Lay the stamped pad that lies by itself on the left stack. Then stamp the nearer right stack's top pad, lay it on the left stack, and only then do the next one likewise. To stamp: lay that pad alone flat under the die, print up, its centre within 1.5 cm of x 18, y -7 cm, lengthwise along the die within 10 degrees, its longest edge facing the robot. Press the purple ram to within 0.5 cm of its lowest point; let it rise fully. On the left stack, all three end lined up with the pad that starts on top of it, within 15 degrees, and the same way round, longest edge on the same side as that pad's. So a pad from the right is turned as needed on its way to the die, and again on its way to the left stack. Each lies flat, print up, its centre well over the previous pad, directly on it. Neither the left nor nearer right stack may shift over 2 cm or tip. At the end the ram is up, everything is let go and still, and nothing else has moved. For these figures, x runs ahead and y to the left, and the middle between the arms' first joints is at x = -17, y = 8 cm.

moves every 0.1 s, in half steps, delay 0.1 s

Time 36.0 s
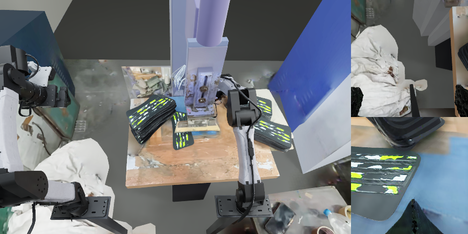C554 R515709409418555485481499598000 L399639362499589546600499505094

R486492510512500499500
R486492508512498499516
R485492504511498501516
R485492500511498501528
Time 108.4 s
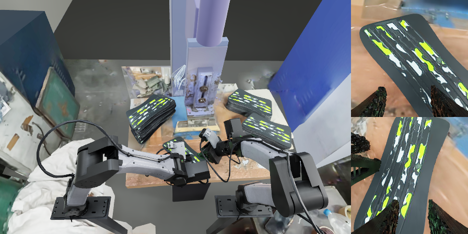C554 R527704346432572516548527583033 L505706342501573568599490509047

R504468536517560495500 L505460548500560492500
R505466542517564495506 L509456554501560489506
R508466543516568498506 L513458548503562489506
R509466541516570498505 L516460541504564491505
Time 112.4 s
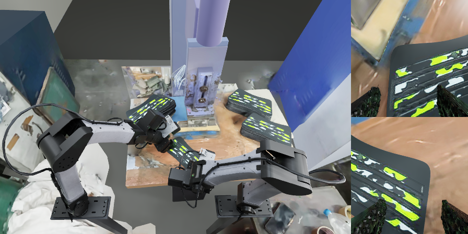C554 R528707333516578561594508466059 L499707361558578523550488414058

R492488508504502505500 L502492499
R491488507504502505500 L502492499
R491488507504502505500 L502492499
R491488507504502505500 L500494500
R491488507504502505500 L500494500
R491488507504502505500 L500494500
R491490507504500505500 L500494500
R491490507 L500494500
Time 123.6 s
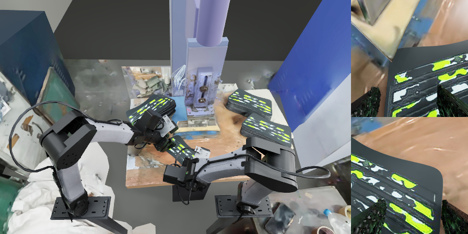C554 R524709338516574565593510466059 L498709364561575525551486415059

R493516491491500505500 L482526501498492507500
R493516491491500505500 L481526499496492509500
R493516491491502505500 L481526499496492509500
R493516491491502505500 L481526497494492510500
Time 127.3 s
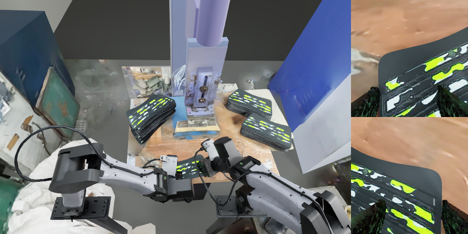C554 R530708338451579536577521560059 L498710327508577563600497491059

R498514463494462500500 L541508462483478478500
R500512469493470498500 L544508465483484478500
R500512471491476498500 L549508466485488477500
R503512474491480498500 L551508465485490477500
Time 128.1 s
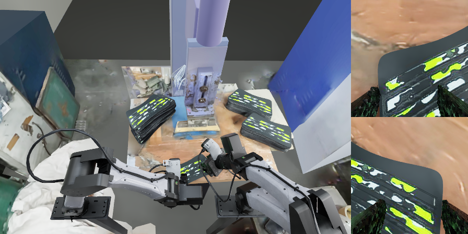C554 R532709339447579530565515575059 L502710323504578562600491504059

R497508476490490501500 L543510476488494480500
R497508476490492501500 L543510476488496480500
R497508474488494501500 L541510476488498480500
R497508474488494503500 L541510476488498480500
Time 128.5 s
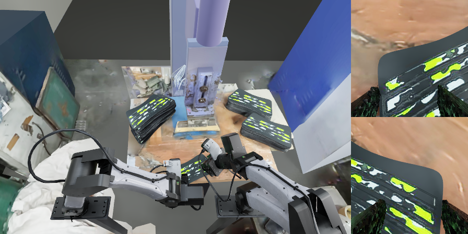C554 R532709339447580530564514576059 L502710323504578562599491505059

R497508474490494503500 L541510476488498480500
R497508474490494503500 L541510476488498480500
R497508474488494503500 L541510476488498480500
R497510474488494501500 L541510476488498480500
R497508474488494503500 L541510476488498480500
R497508474490494503500 L541510476488498480500
R497508474490494503500 L541510476488498480500
R497508474488494503500 L541510476488498480500
R497510474488494501500 L541510476488498480500
R497508474488494503500 L541510476488498480500
R497508474488494503500 L541510476488498480500
R497508474488494503500 L541510476488498480500
R497508474490494503500 L541510476488498480500
R497508474490494503500 L541510476488498480500
R497508474490494503500 L541510476488498480500
R497510474488494501500 L541510476488498480500
R497510474488494501500 L541510476488498480500
R497508474488494501500 L541510476488498480500
R497508476490494503500 L541510476488498480500
R497508476490494503500 L541510476488498480500
R504502484488494503500 L527506478488498480500
R513496494488494503500 L511504480488498480500
R516480498490496501500 L503494481488498480500
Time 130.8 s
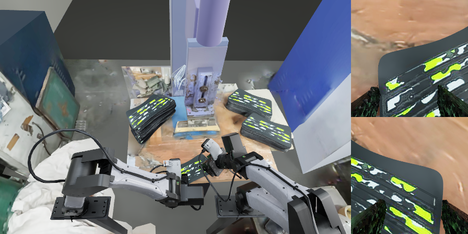C554 R533709339446580528563516576059 L502710323505578562599490505059

R516464500494494500500 L492488479487498483500
R516444498495492497500 L489462476488498487500
R515424502497490497500 L487434475489498491500
R528420511496486493507 L483434478498508501500
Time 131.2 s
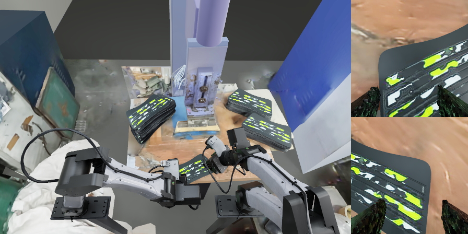C554 R537705340450583524565518574059 L502709321510580559598484506059

R543428511491484490507 L477436486511518511500
R538452502489484491500 L479448493514518515500
R543464498487482489505 L479454498520522519500
R549470499487480489500 L476452503524524520500
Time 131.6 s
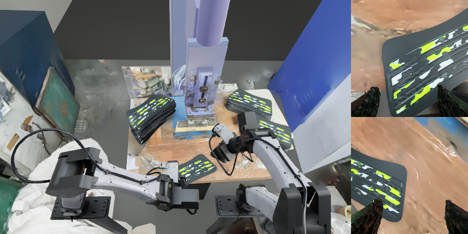C554 R544694345455587520564516575067 L501705316511581557599487499059

R562458514490482488500 L476448504529528521500
R568460521492480488500 L474448503529528521500
R571466516490480486500 L472450504531528522500
R572472513489480484500 L472450506531528522500
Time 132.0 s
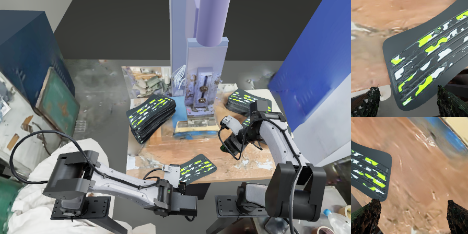C554 R556688352459590515562515577070 L500704314513578562599496485059

R551480503490482488500 L475452509528522517500
R551484503490482486508 L474452509528522519500
R560486506487484485508 L474450505530524519500
R568486514487486485505 L474450503531526521500
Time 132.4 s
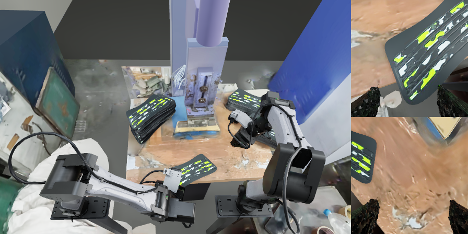C554 R566685356465593509559514580077 L499703313514574566596505474059

R573488517487486485505 L473450501531528521495
R575490515487486483505 L474450505531528521495
R578492518485486483500 L474450503531528521500
R554494506489488489500 L479452508527520515500
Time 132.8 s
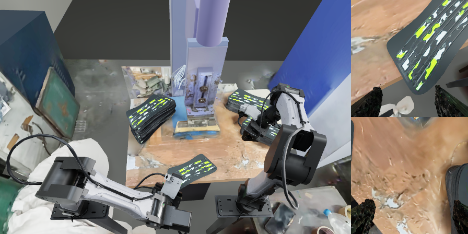C554 R579684363473596505557512581081 L497702310517570569591516462055

R555496505487488489505 L481452507527520515500
R560494506486486487505 L481452507530522517500
R576492518486488485500 L478454504530524519500
R558496509487490489500 L479454506527520515500
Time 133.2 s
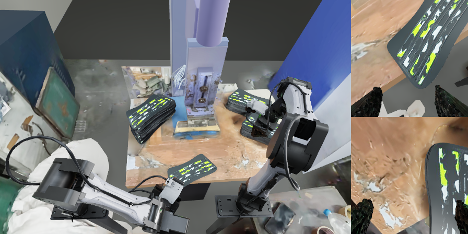C554 R589684368480598502555510583085 L496701308519567572585525454055

R557496505484488488505 L481452505530524517500
R562496506482486486505 L480450503532526518500
R561496510482488486500 L482452501532526518500
R552500502481488484505 L483452499533530520495
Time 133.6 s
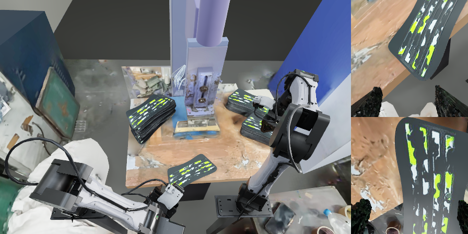C554 R600683373488599498552508585090 L494701306523563574577536446055

R539500491479488483500 L482452501536536523495
R523522485482490486500 L483452499539540527500
R510548483485492492500 L489450497540542524500
R501546481487494497500 L499450496539542522500
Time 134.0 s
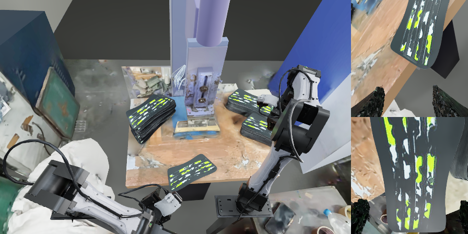C554 R605685374495600493550509586093 L491700304528558577559553439050

R501536487489496499500 L499452498539542520500
R501518496496496499500 L504452501539542520500
R501514496 L506454500539542520500
R498514492494496500500 L509454504538544518495
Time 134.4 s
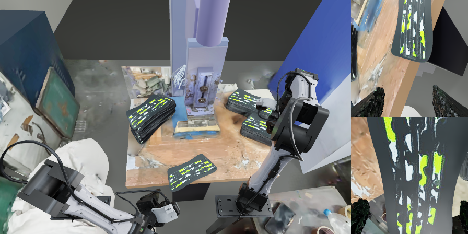C554 R605688373495599491550510586093 L489699302536553577536568437050

R495514491494496500500 L511456503538544518495
R495514491494496500500 L514460504536544519500
R497514490494496502500 L519464503536542517500
R497512488494496502500 L521474502536542517500
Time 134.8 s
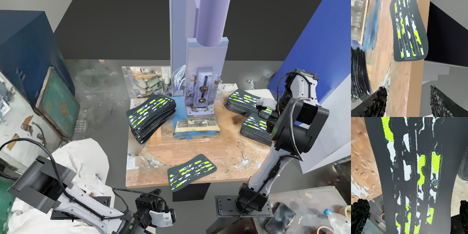C554 R605688373495600491550510586093 L489700303545549574510580441046

R495512489492496502500 L522478504536542517500
R493512490492496502500 L524484506535542515500
R493512490492496502500 L528486503533540514500
R495512489492498502500 L530492504530540512500
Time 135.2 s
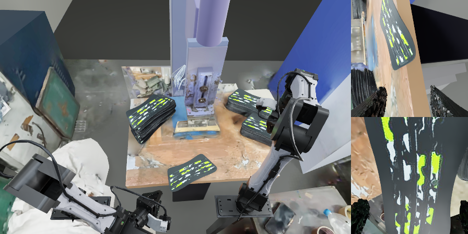C554 R605688373495600491550510586093 L488704303553547571486587453046

R495512489492498502500 L534494501526538511500
R495512489494498502500 L529494500519528507500
R495510489494498502500 L529494498513520501500
R495510489494498502500 L527494499507512496500
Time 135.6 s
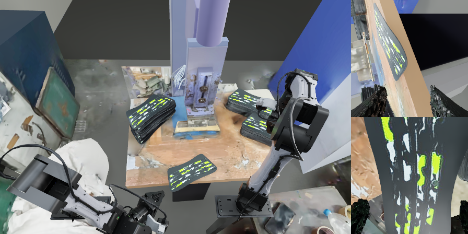C554 R605689373495599491550510586093 L491707303562544565469590468046

R495508491494498502500 L519498503505506495500
R495508491494498502500 L516498506505504495500
R495508491494498502500 L514498506502502493500
R497508490494498502500 L512500507502502493500
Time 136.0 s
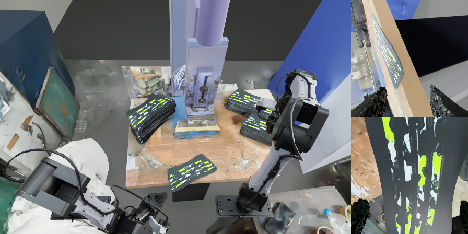C554 R605689373495599491550510586093 L492709303563544564467590471046

R497508490494498502500 L512498505502502493500
R495508491 L510492506502500493500
R496508493 L510486506500498492500
R496508493 L508482506500498492500
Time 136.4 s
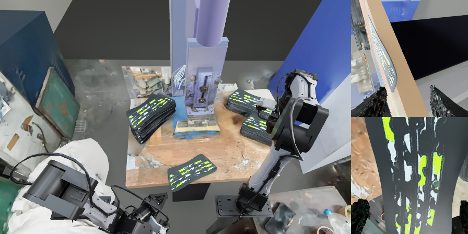C554 R605689373495599491550511586093 L493711303564544563465590473046

R497508490 L508484506500498492500
R497506490 L505484505500498492500
R497506490 L505484505500496492500
R496506493 L504486505500496494500
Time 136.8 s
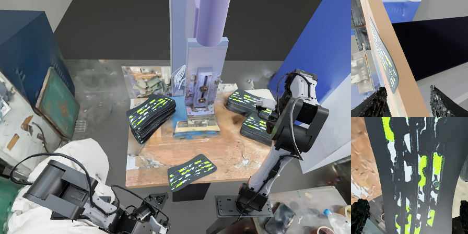C554 R605689373495599490549511586093 L493711303565544562466590472046

R496506493 L504486507500496494500
R495506491 L505486505500496494500
R497506490 L505486505500496494500
R498506492 L504486507500496494500
R498506492 L504486505500496494500
R495506491 L505486505500496494500
R496506493 L504486505500496494500
R496506493 L504486507500496494500
R497506490 L504486505500496494500
R498506492 L504486505500496494500
R498506492 L505486505500496494500
R496506493 L504486505500496494500
R496506493 L504486505500496494500
R498506492 L506486507500496494500
R497506490 L504486507500496494500
R497506490 L504486505500496494500
R496506493 L504486505500496494500
R496506493 L506486507500496494500
R496506493 L513490517500498494500
R497506490 L520494528500498492500
R497506490 L528494534500498492500
R498506492 L531490531502500491500
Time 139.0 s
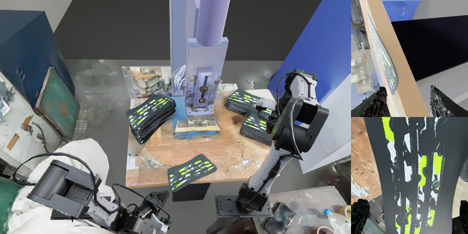C554 R605689373495599490549511586093 L494712306564544563466590472046

R496506493 L541482528501502489500
R496506493 L547478528501502487500
R496504493 L551476527499502488500
R498504492 L556472524498502486500
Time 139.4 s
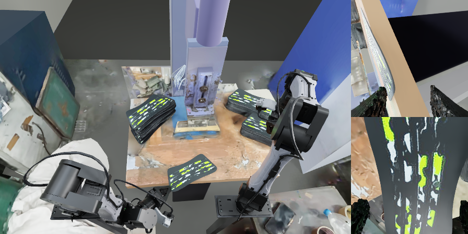C554 R605689373495599490549511586093 L496714312562545564464589472046

R498504492 L549470513500502485488
R496504493 L539472506501502487488
R496504493 L524468497501502487481
R496504493 L520464497501500487486
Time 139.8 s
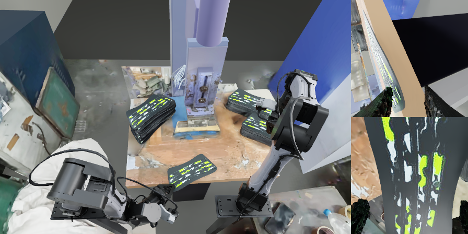C554 R605689373495599490549511586093 L500714313564545563464589472028

R496504493 L518448499501500487487
R496504493 L516434500499500490493
R496504493 L518422503499498490492
R496504493 L518420503500498492495
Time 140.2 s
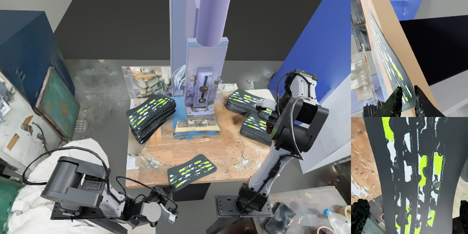C554 R605689373495599490549511586093 L500710313565544563466590472014

R496502493 L521428507500498494495
R496502495 L519432509
R496500495 L518430512501498496493
R496500495 L515426510501498496495
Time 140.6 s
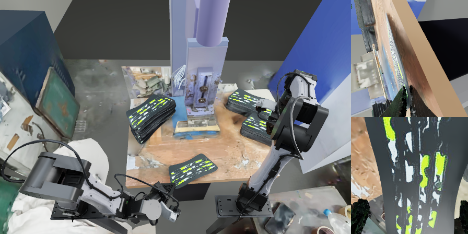C554 R605690373495599489549512586093 L502702313565542563468591472005

R497500497 L513418509
R497500497 L502424506
R497500497 L493428506502500508500
R497500497 L491422507502498506500
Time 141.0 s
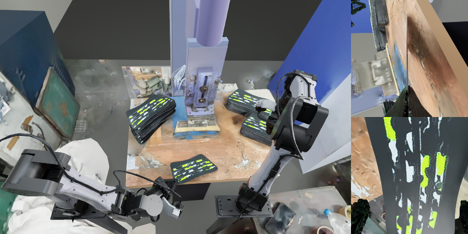C554 R605690373495599489549512586093 L504690314566541563470591472001

R497500497 L474414518501492502500
R497500497 L456406527501488498500
R497498497 L436412539501486496500
L427420545500484494500
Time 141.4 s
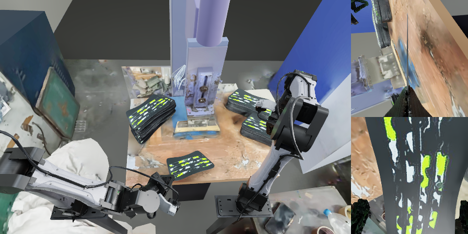C554 R605690372495599489549512586093 L498681316564543564467590472001

L427430545500484494500
L424442546499486496500
L420450547499488498500
L416456548500490500500
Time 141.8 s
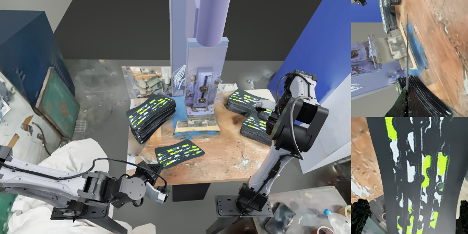C554 R605690372495599489549513586093 L488671324560541568473591469001

L438472532
L441478533501496504500
L440478537501496504500
L434470545502494501500
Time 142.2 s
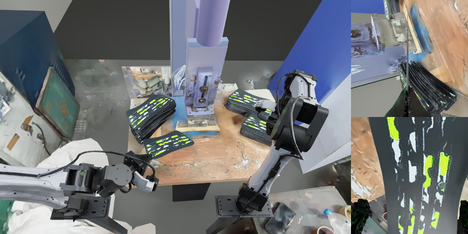C554 R605690372494599488549513586094 L480668329557542570473591468001

L439464550502494499500
L445468555502496501500
L460472544
L469464546503502497500
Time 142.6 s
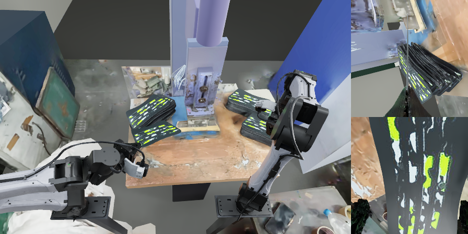C554 R605690372494599488549513586094 L469666340550544575474590465001

L477456552504502493500
L475448565506500490500
L481438574509500489500
L490428575513504486500
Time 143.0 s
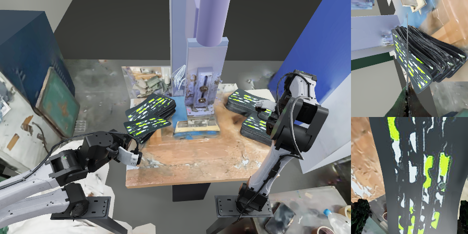C554 R605690372494599488549513586094 L460666351543548576474588460001

L495426580515504486500
L498428584515504486500
L500428583517502487500
L505428569517502487500
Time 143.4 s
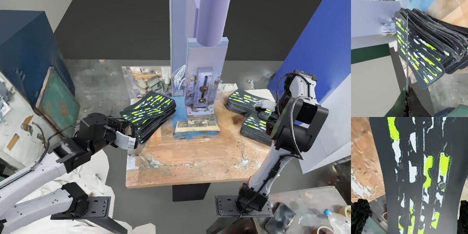C554 R605690372494599488549513586094 L457665363541549577476587457001

L508442560518502489500
L511448553518502491500
L512448544518502491500
L514456536518502491500
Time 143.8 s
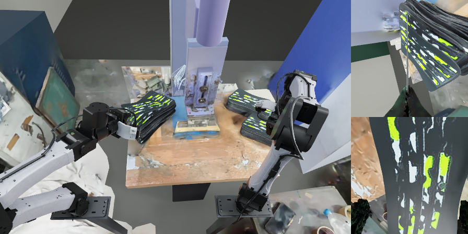C554 R605690372494599488549513586094 L458666372541549577478587456001

L514462527516502491500
L513466523516502491500
L512470520515502494500
L509472518515502494500
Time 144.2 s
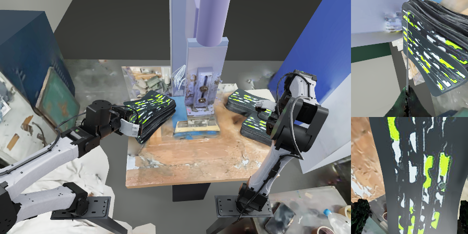C554 R605690372494599488549513586094 L459666374541548578478588458001

L509476516513500494500
L509480516513500494500
L508482514513500494500
L505482511511500495500
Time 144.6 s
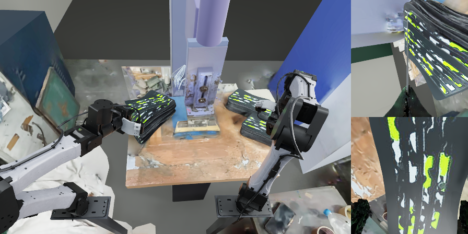C554 R605690372494599488549513586094 L460667376542546578478589459001

L502478508511500495500
L500478506509500495500
L499478504509500495500
L501478504509500495500
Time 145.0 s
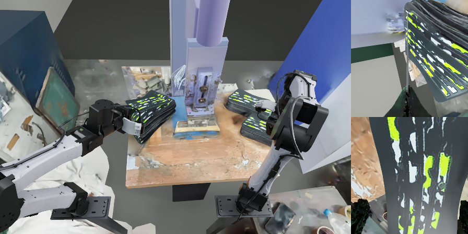C554 R605690372494599488549513586094 L461667377542546578479589460001

L501478504509500495500
L501478504509500495500
L501478504509500495500
L501478504509500495500
L501478504509500495500
L501478504509500495500
L501478504508500498500
L501478502508500498500
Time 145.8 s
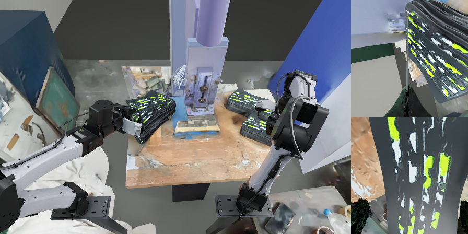C554 R605690372494599488549513586094 L461667377542545579479590460001

L501480502506500498500
L499480502505500496500
L499480502505500496500
L501480502505500496500
L501480502506500498500
L501480502505500496500
L501480502505500496500
L501480502505500496500
L501480502505500496500
L501480502505500496500
L501480502505500496500
L501480502505500496500
L501482502506500498500
L501484502
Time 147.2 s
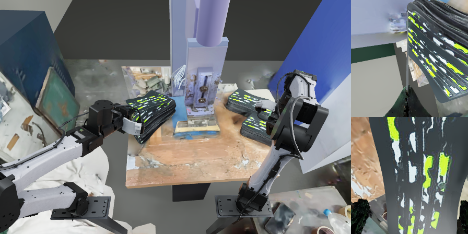C554 R605690372494599488549513586094 L461666377542544579480590462001

L501488502
L501492502
L501492502
L496504501502504499500
L492518500502506499500
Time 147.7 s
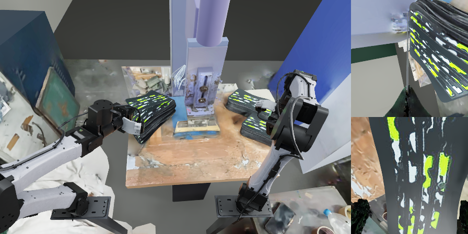C554 R605690372494599488549513586094 L461665377543543580480590462001

L488536495502506499514
L487554485500506500506
L492558479
L494554479
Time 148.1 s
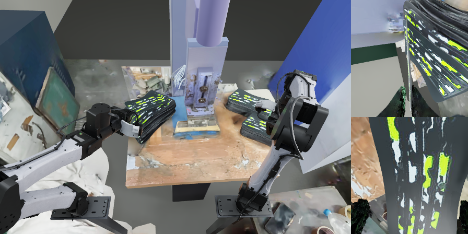C554 R605690372494599488549513586094 L459671376544542579479591463006

L496548485496502501509
L496550487489502505509
L498548492478502512512
L498554492471502516507
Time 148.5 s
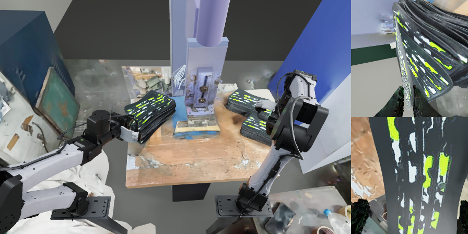C554 R605690372494599488549513586094 L458676374544542579479591463014

L497552488469502517506
L494540485473502516500
L488532472478502512500
L484528463482502509500
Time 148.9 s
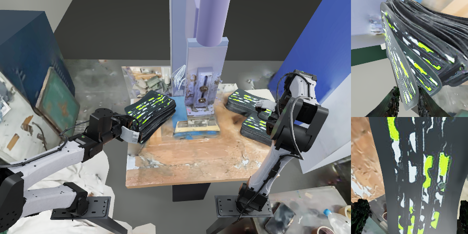C554 R605690372494599488549513586094 L457679374542551575475586456021

L476518453488502508505
L472514445489502505505
L465510435486502508506
L462508430482502509500
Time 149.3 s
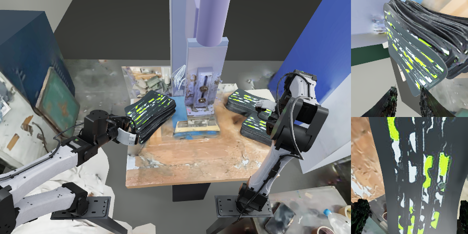C554 R605690372494599488549513586094 L455675369543549576475587458026

L469516434478494502505
L477528440472486495500
L488542449465476487500
L492546455463468479500
